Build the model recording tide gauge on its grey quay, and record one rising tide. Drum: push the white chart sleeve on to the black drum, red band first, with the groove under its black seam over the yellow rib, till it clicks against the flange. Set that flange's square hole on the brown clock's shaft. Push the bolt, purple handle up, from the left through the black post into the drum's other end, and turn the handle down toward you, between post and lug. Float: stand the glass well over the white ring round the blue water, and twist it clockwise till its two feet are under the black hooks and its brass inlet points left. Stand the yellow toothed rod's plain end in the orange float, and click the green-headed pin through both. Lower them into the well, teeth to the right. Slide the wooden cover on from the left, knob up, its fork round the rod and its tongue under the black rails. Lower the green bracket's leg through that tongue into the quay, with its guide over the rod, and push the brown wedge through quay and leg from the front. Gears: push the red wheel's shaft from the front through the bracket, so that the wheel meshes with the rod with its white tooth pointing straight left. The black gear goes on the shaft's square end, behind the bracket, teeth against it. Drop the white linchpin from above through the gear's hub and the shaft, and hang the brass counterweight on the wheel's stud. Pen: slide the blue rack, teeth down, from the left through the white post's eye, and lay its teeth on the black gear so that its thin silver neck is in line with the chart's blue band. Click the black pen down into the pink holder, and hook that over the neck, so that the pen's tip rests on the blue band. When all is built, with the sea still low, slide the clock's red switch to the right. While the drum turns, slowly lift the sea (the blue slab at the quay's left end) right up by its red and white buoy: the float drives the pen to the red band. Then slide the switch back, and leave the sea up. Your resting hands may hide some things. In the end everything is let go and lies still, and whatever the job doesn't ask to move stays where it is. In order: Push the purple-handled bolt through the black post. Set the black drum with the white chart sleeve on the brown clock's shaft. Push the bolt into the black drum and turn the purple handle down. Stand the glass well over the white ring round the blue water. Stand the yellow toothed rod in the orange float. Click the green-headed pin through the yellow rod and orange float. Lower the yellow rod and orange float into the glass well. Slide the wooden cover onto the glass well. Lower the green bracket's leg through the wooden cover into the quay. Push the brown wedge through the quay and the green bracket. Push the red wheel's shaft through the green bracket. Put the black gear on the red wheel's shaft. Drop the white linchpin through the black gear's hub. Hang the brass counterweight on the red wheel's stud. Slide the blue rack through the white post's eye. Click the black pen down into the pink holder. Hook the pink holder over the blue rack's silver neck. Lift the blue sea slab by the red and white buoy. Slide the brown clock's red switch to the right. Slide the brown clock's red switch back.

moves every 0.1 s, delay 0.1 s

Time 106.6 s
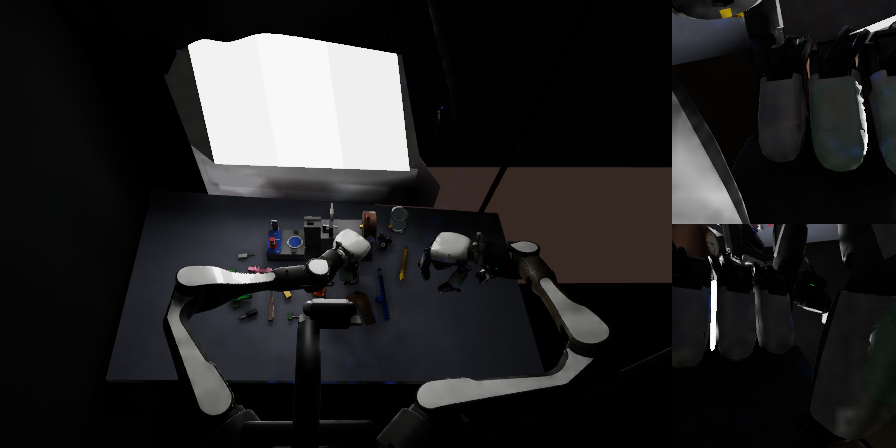C556 R567741368450570449571499430030 L518769393550585486543490590042

L497495501
L499493501
L500490501
L501490501
L502495500
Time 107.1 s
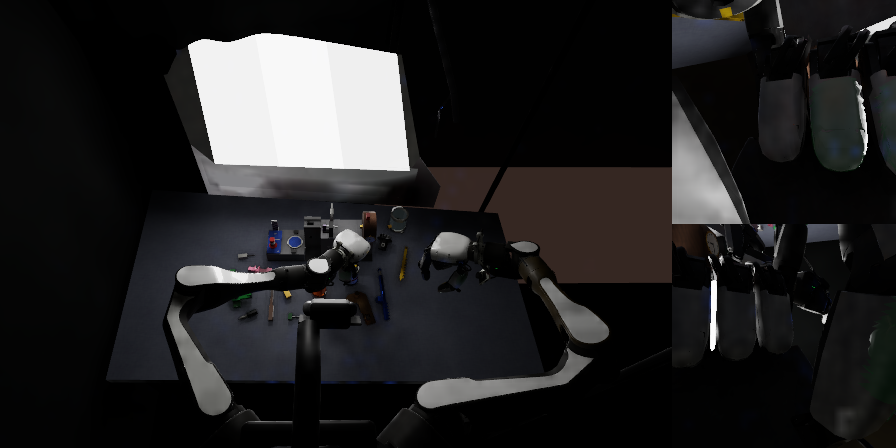C556 R567741368450570449571499430030 L517768393548586485543492590042

L504498500
L504500500501501499490
L503500500
L502500501
L500502500
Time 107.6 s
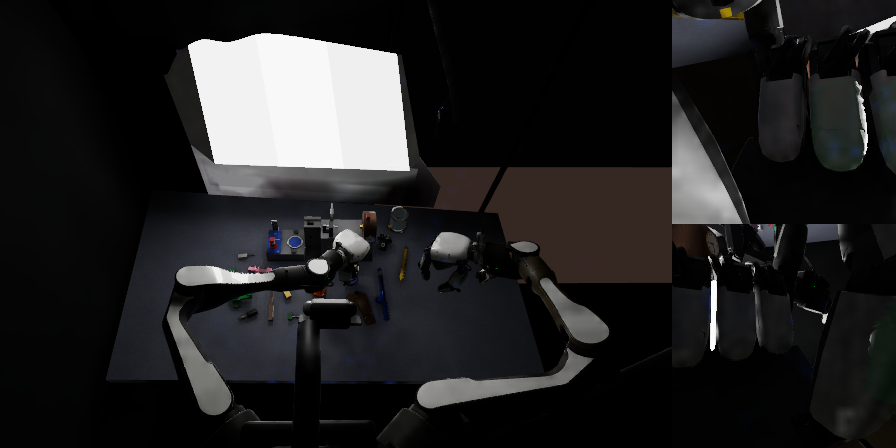C556 R567741368450570449571499430030 L517769393549586486542491590042

L499504500
L499504500
L499504499
L499503499
L499503499
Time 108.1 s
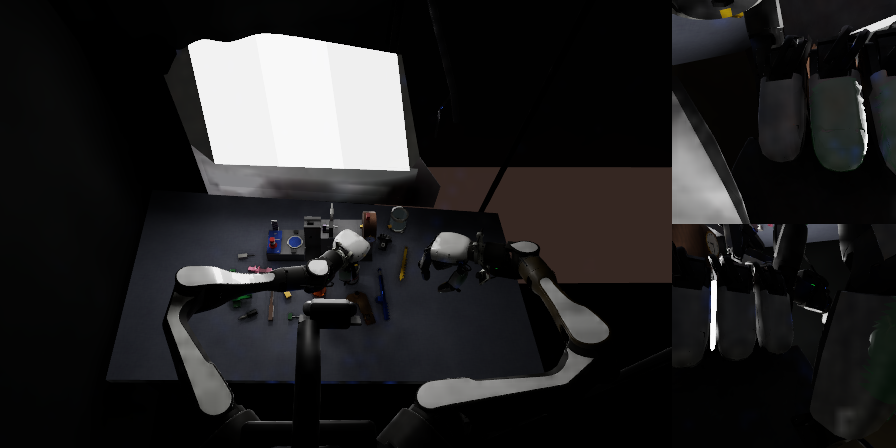C556 R567741368450570449571499430030 L518769393550586486542490590041

L499503498
L499503498
L499503499
L499503498
L498501499
L497498501
L496495501500499500490
L497495501
L499493501
L500490501
L500490501
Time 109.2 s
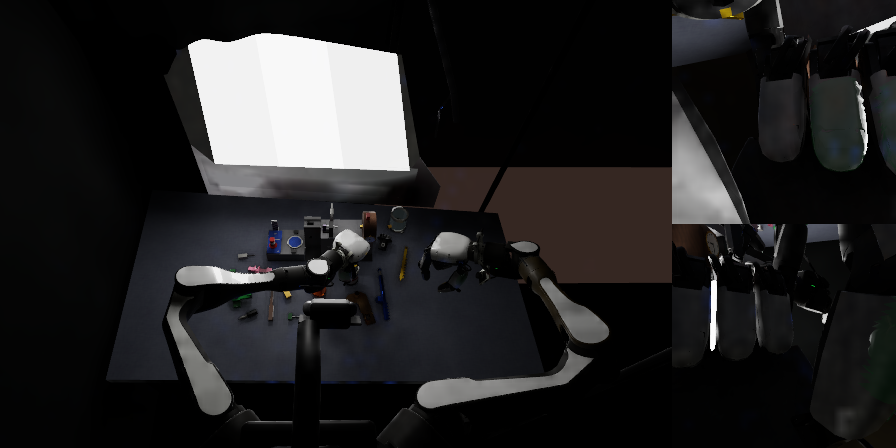C556 R567741368450570449571499430030 L517769393549586485543491590041

L501493502500503499490
L502494505501506499490
L501495503501503499490
L497497501
L500497499500497499490
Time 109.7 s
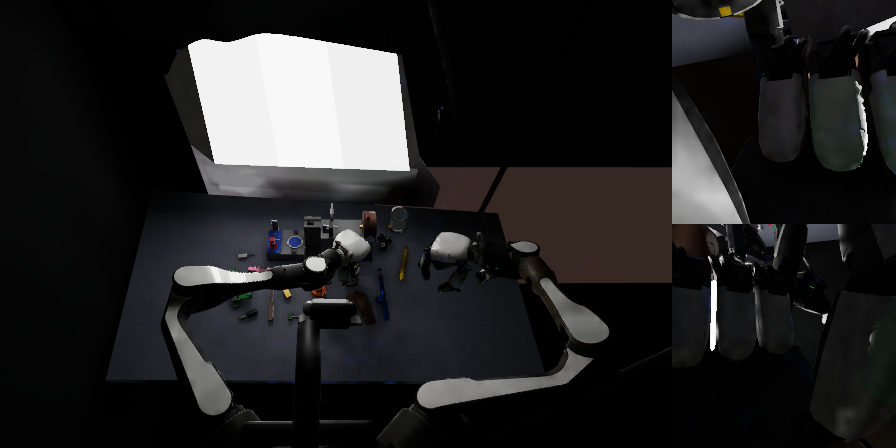C556 R567741368450570449571499430030 L517768392548586482547492588041

L503497497500494499490
L505496497501495500490
L505496500501496500490
L507495501501496499490
L504495504
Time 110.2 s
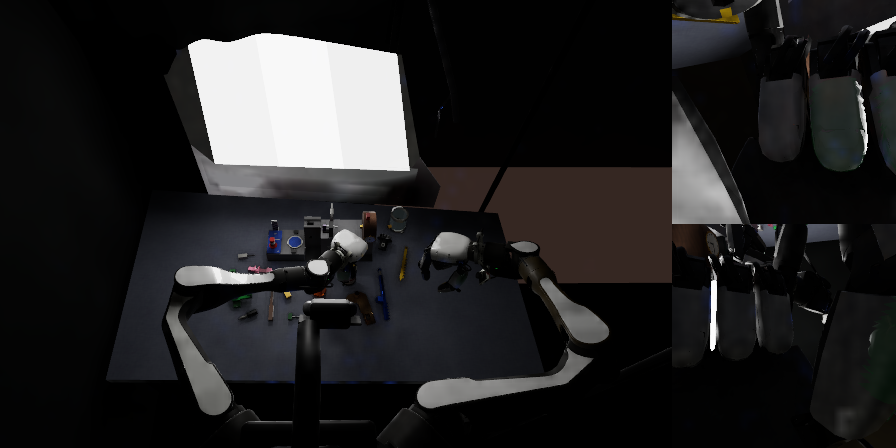C556 R567741368450570449571499430030 L516769393549586487538492592041

L501496504501502499490
L499496505
L498497503501505500490
L497497501501507500490
L499497499500506499490
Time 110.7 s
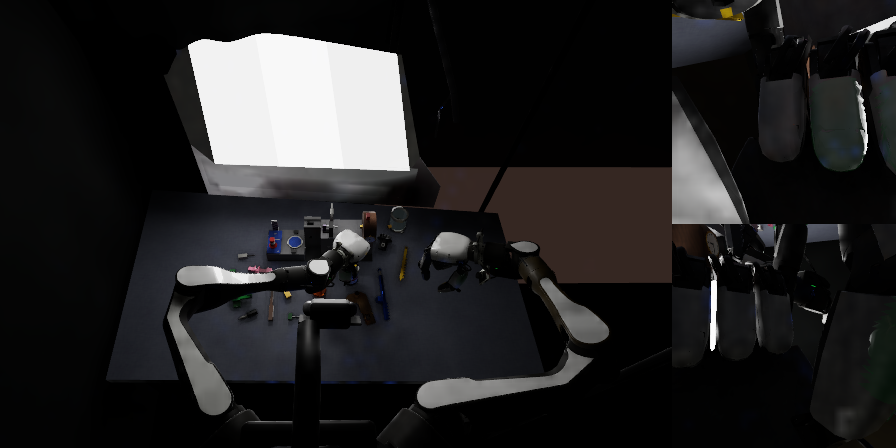C556 R567741368450570449571499430030 L517769393549586485543491590041

L500498498500505499490
L503498499500500499490
L506498500500496499490
L504498502500493500490
L502499503500492500490
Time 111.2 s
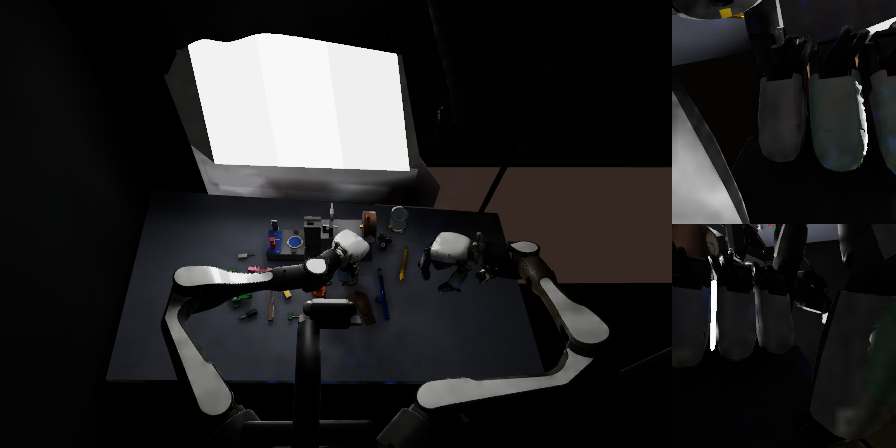C556 R567741368450570449571499430030 L517769393550586485543491590041

L498499502501494500490
L494499501501497500490
L495500500501502501490
L497500498500506501490
L500501498499505500490
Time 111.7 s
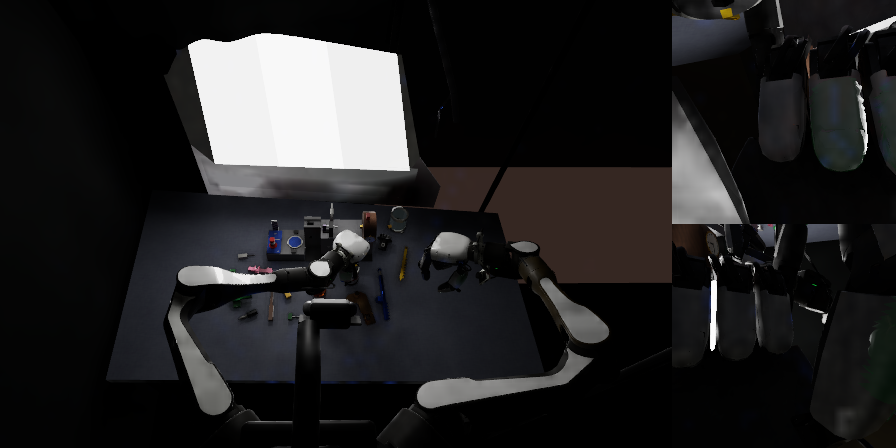C556 R567741368450570449571499430030 L517769393550586487540490591041

L503501499
L502503499
L500504500
L499503500
L499503499
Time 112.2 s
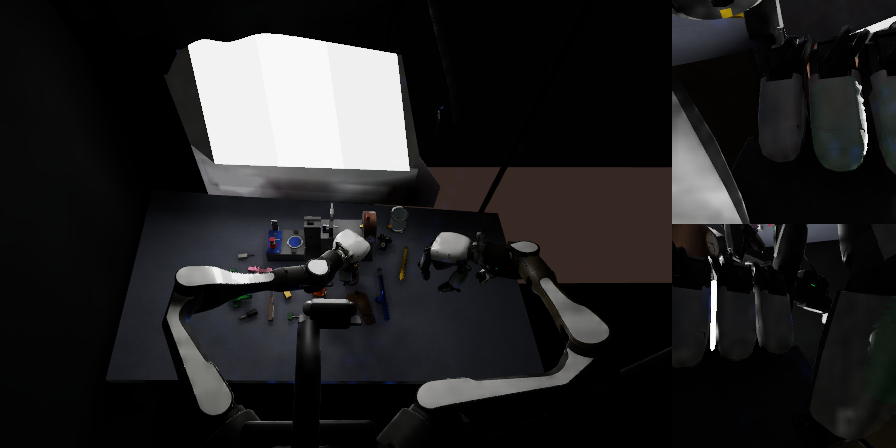C556 R567741368450570449571499430030 L518769393550586486543490590041

L499503499
L499503499
L499503499
L499503499
L499503499
L499503499
L498500500
L497498500500499500490
L496495501
L496495501
L499492500
L500490500
L501490501
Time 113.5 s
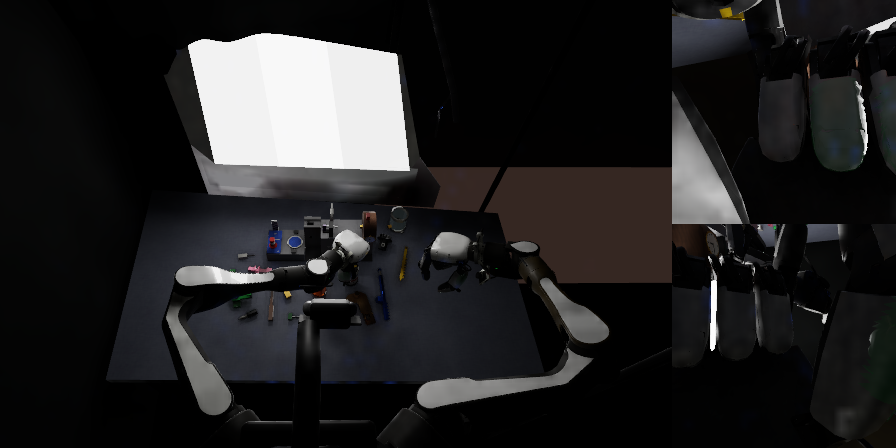C556 R567741368450570449571499430030 L517769392549586485543492590041

L502494501
L504497500
L504500500
L504500500
L502500501
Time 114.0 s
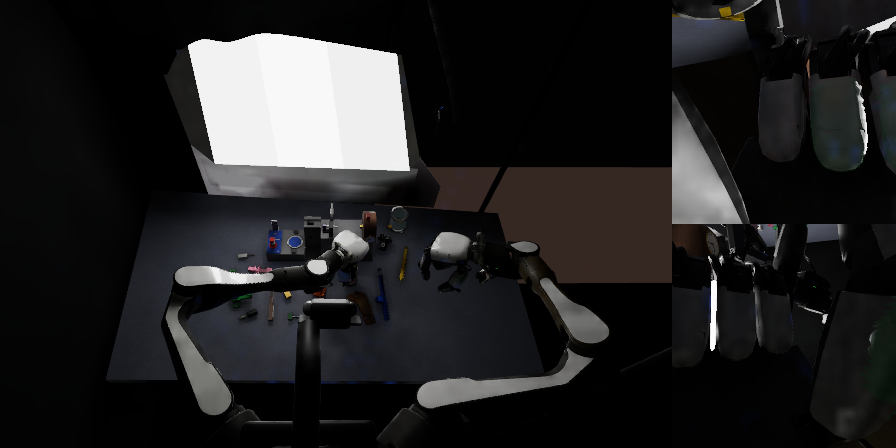C556 R567741368450570449571499430030 L517769392549586485542491590041

L501502500
L500504500
L500503500
L499503499
L499503499
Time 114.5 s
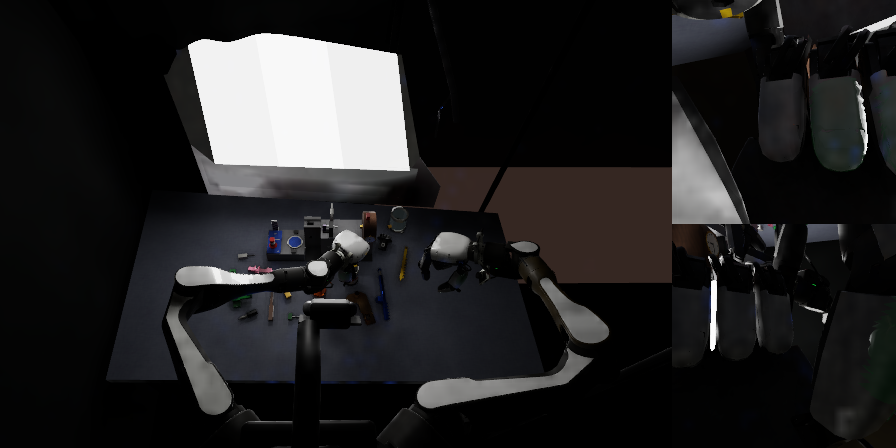C556 R567741368450570449571499430030 L517769393550586487542490590041

L499503499
L499503499
L499503499
L499503499
L499503499
L498500500
L497498501
L496495502
L497495502
L499493501
L500490500
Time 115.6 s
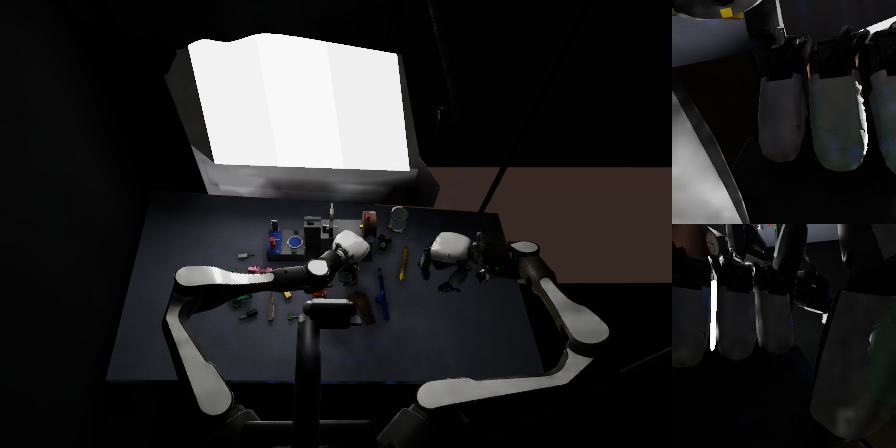C556 R567741368450570449571499430030 L517769392549586485543491590041

L502493500
L503498499
L504500499
L503500500
L502499501
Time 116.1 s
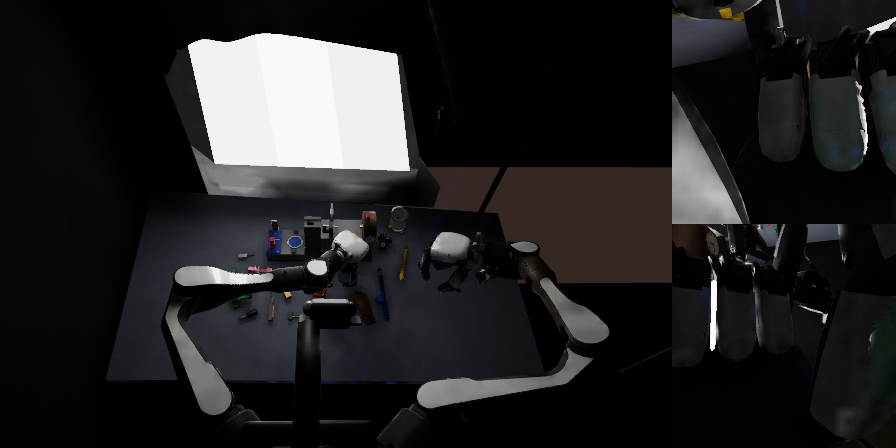C556 R567741368450570449571499430030 L517769392549586485542491590041

L501502500
L500504500
L499503499
L499503499
L499503499
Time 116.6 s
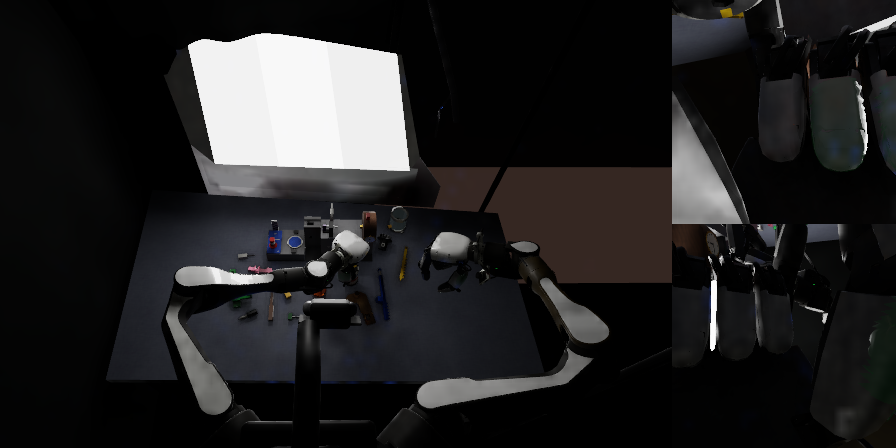C556 R567741368450570449571499430030 L517769392550586486542490590041

L499503499
L499503499
L499503499
L499503499
L499503499
L498500500
L496497502
L496496502
L498495502
L500494501
L501492501
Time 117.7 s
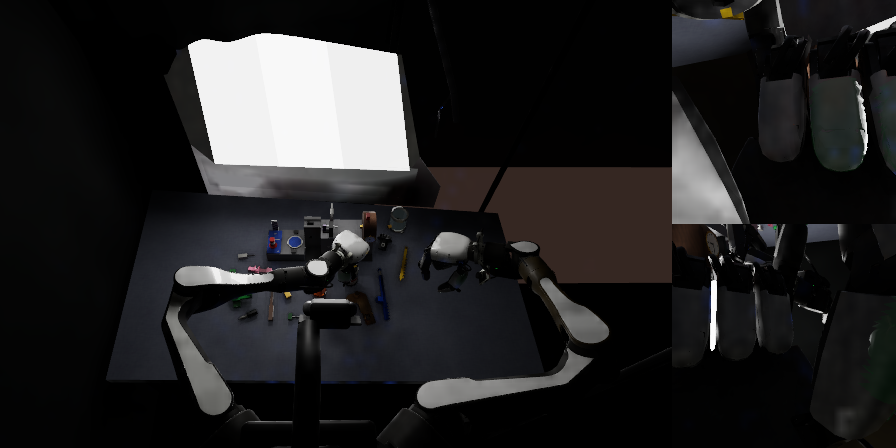C556 R567741368450570449571499430030 L517769392549586485543491590041

L502491501
L502491502
L502492502
L502492502
L502493502
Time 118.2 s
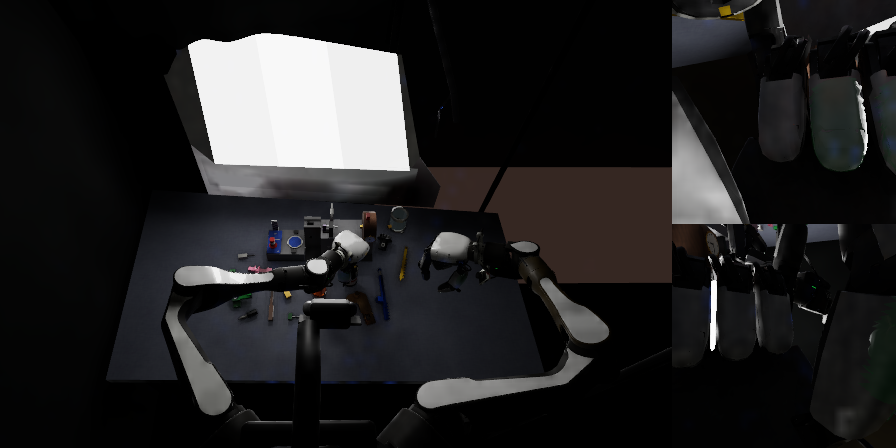C556 R567741368450570449571499430030 L517768392549586484543492590041

L502493502
L501494502
L500496501
L500498501
hold
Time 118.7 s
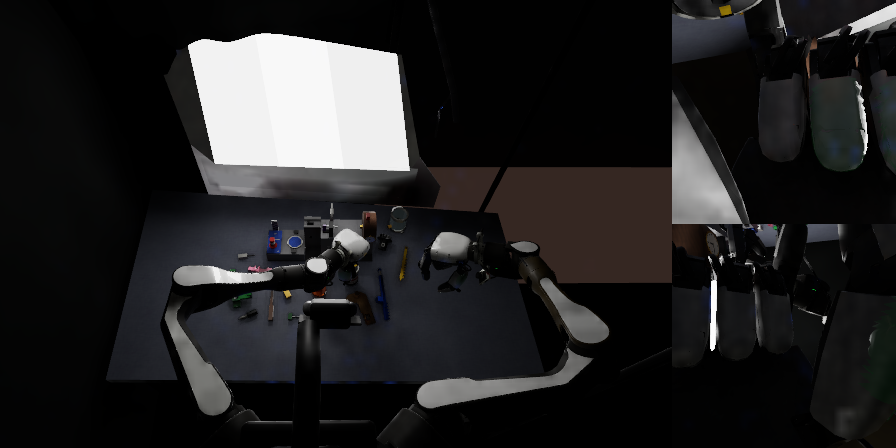C556 R567741368450570449571499430030 L517767392550586485542491590041

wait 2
L503500501500500501490
L505500501
L503500502500502501490
L500501503500504501490
L499502501
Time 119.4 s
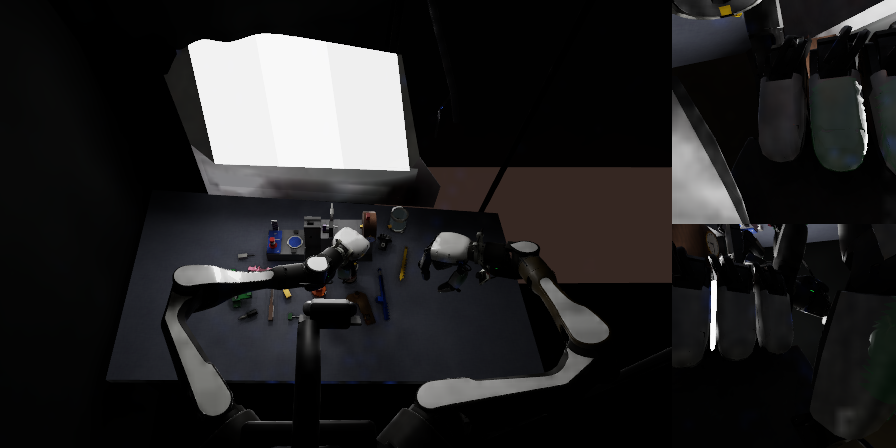C556 R567741368450570449571499430030 L517766393547587485544491589041

L497503499499499500490
L499504496499497500490
L503504495499496500490
L504503494500497500490
L505502497500497500490
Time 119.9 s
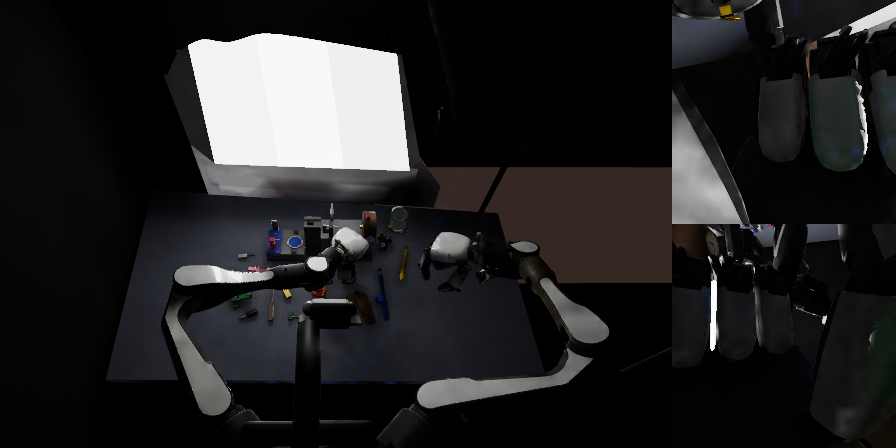C556 R567741368450570449571499430030 L516767393548587486541492591041

L505502498500497500490
L501503501
L498503503500501500490
L496503503
L496503501500504501490
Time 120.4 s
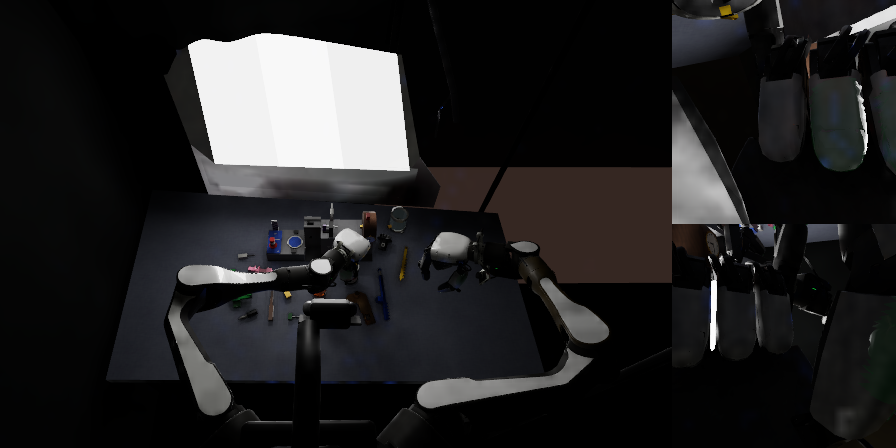C556 R567741368450570449571499430030 L517767393549586487539491592041

L496503499500506501490
L497503498499505500490
L497502498499503500490
L501502499500500500490
L504503499499497500490
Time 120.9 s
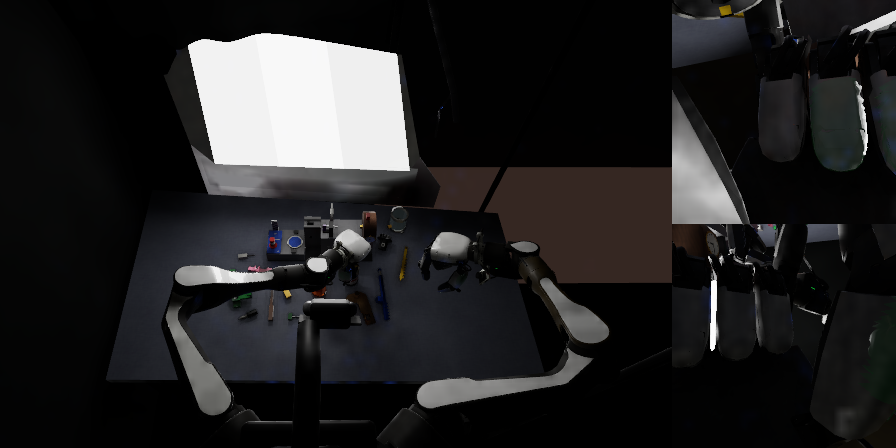C556 R567741368450570449571499430030 L517768392548586484546492589041

L503503500499494500490
L502503501500493500490
L500503499500496500490
L497503499
L497503498500502500490
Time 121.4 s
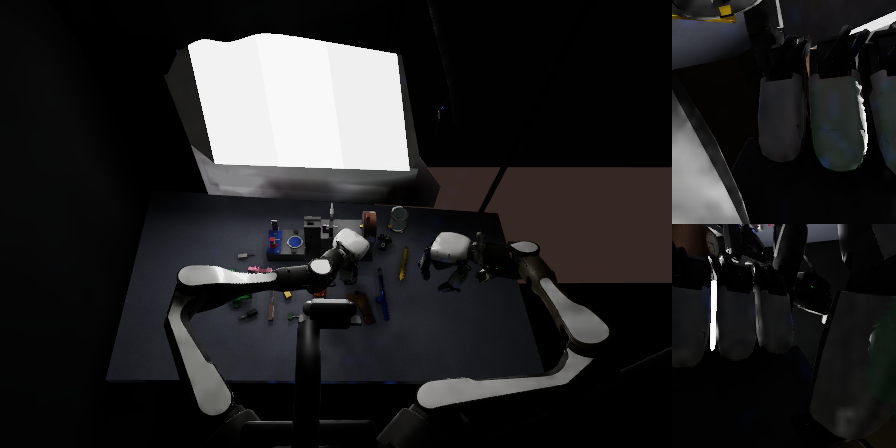C556 R567741368450570449571499430030 L517768394549587488538491592041

L499503496500505501490
L502503496499504500490
L504503497
L502505498
L500506498
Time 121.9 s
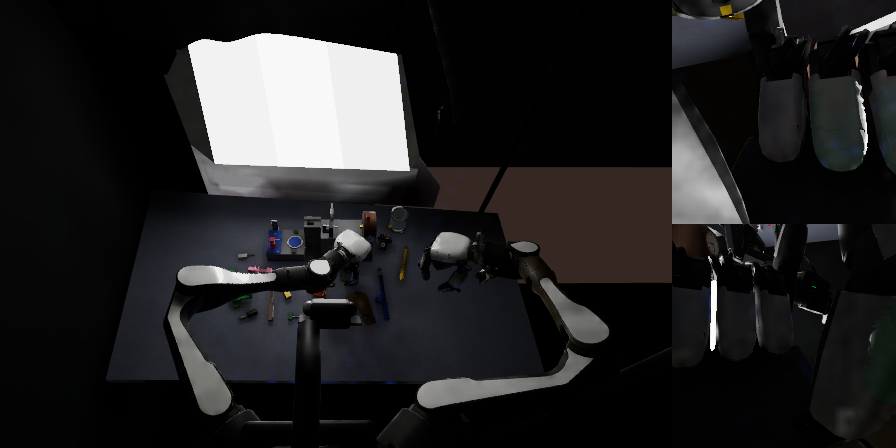C556 R567741368450570449571499430030 L518768393548586486542491590041

L499505499
L499504499
L499504499
L499504499
L499504499
L499504499
L499504499
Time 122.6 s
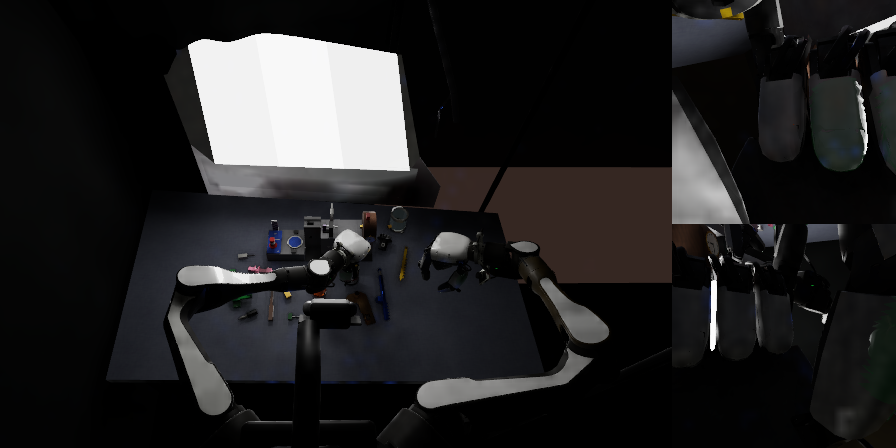C556 R567741368450570449571499430030 L518769393549586486542491590041

L499503499
L499503499
L499503499
L498500500
L497497501
L496495502
L497495502
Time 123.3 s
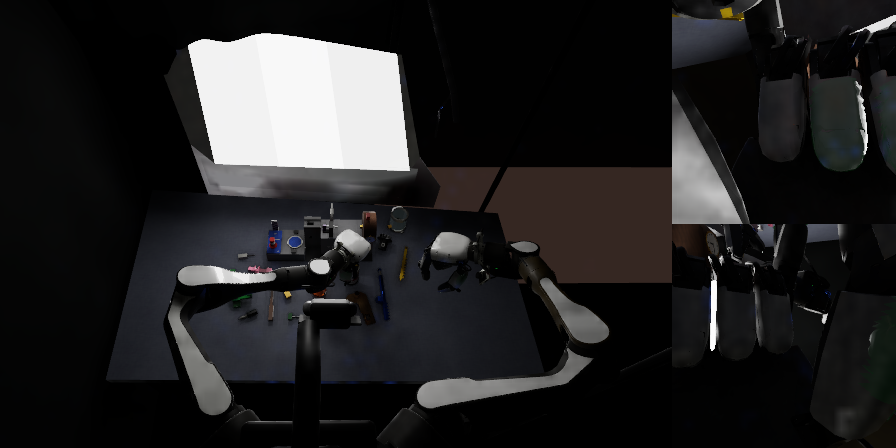C556 R567741368450570449571499430030 L518769393548586486542491590041

L499493501
L500491501
L502494500
L504498499
L505500498
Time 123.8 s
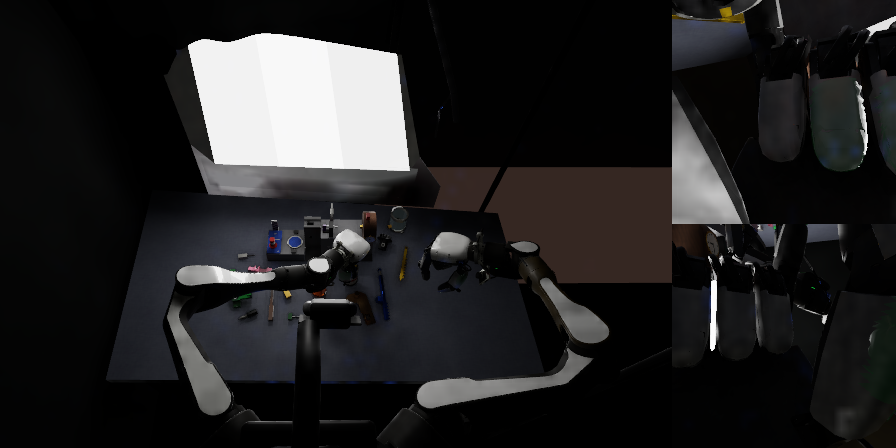C556 R567741368450570449571499430030 L517768392548587485542493590041

L503502499
L501504500
L500503499
L500502498
L500502498
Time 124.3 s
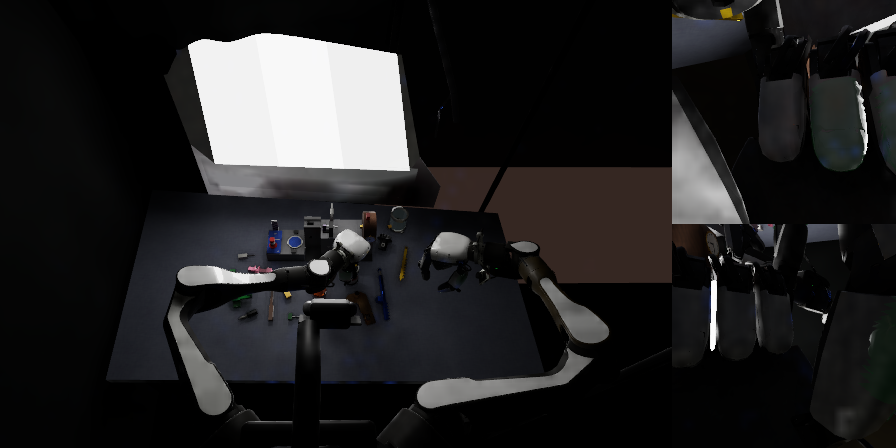C556 R567741368450570449571499430030 L517769393549586487542491590041

L500502498
L500502498
L500502498
L500502498
L500502498
L500502498
L499500499
L497497501
L496495502
L497495501
L500493500
L499491501
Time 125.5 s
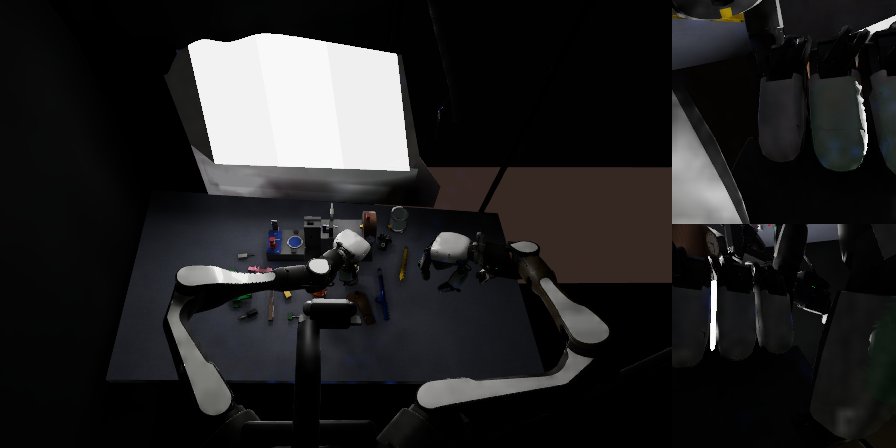C556 R567741368450570449571499430030 L517769393548587485542492590041

L501494500
L504497500
L505499499
L503501500
L500503500
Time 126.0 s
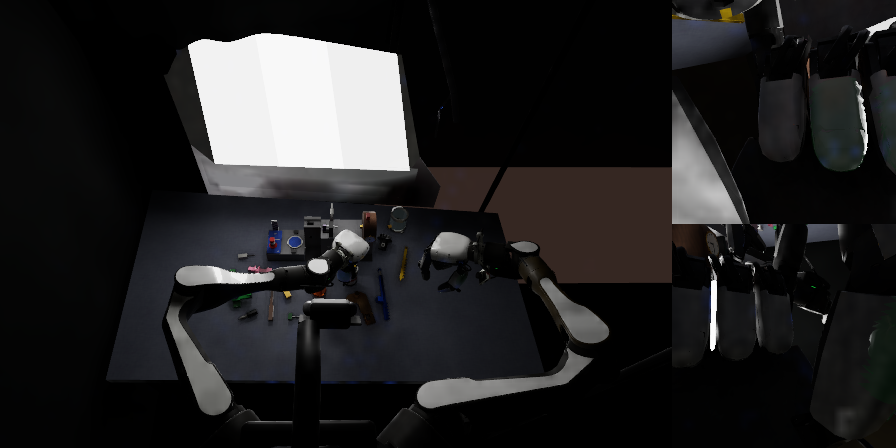C556 R567741368450570449571499430030 L517769392548586485542492590041

L500503500
L500502500
L500502499
L500502499
L500502499
L500502499
L500502499
L500502499
L499499500
L498497501
L497494502
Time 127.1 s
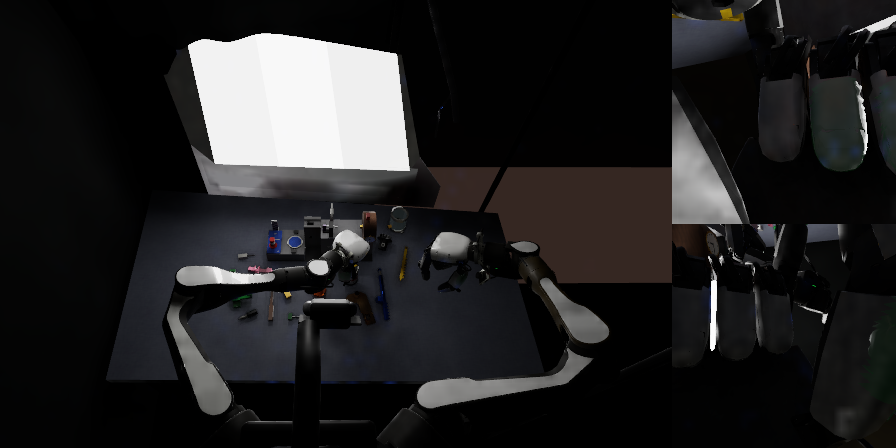C556 R567741368450570449571499430030 L517769393548586486542491590041

L497494502
L500491502
L501489502
L501490502
L502492503501502499490
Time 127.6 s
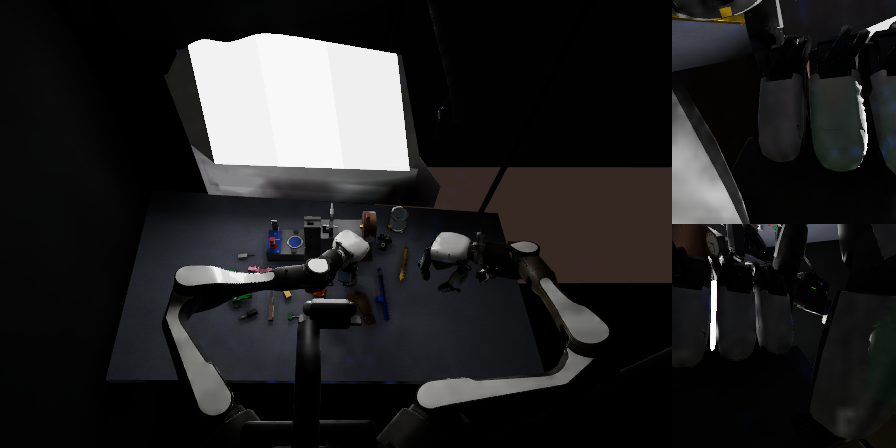C556 R567741368450570449571499430030 L516768392547587484542493590041

L502494504502505499490
L501495503501503499490
L498496502
L500496500501497499490
L503495499501495499490
